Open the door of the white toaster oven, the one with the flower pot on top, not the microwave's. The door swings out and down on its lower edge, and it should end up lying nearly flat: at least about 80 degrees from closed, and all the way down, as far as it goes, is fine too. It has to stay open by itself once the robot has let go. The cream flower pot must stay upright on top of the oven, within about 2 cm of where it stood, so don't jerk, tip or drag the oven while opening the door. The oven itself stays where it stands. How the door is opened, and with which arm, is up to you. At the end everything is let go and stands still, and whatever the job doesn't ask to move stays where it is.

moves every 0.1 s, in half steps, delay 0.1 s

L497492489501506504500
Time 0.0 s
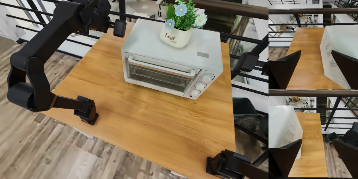C559 R620592330527564571594499465087 L474586387528562573593500464087

L494484475503514508500
L496474453507526516490
L499470439510534521490
L507474428511540526490
L515478421511542528500
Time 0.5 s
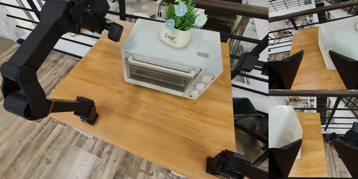C559 R620592330527565571594499465086 L474581377535562570584512447072

L524488420510542527490
L532492421510542527500
L537500424511542528490
L540506427511542528495
L546510430511542528489
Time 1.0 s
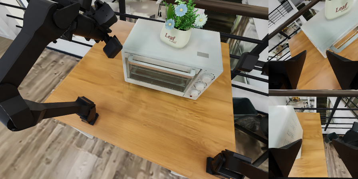C559 R620592330527565571594499465086 L482579357545566560553535422053

L548514435511542528495
L551516441511542528490
L551520447511542528500
L551522455511542528494
L550522462511542528500
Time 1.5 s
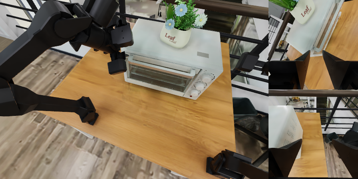C559 R620592330527565571594499465086 L494583341549572549511550414036

L544520473508538525500
L537516480507534521500
L526512489507526516500
L518508493506520511500
L507502499503508506500
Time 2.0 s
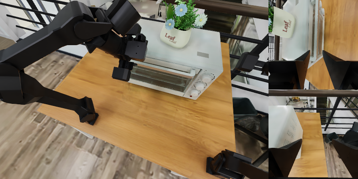C559 R620592330527565571594499465086 L503588335548578540476555420035

hold
hold
hold
hold
L501512504
L504526507
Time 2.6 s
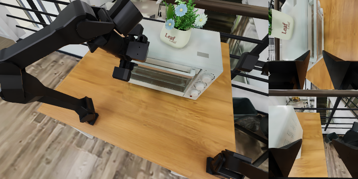C559 R620592330527565571594499465086 L504588335547579539473555421035

L515542516
L528548523
L530546524
L524540521
L517530514500500500492
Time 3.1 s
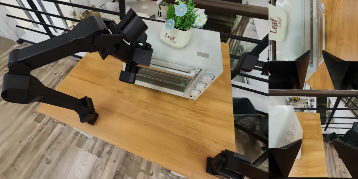C559 R620592330527565571594499465086 L509599340547579539474555421035

L514522511500500500492
L507512504500500500494
L503506500500500500495
L496502487
L490504476499500501500
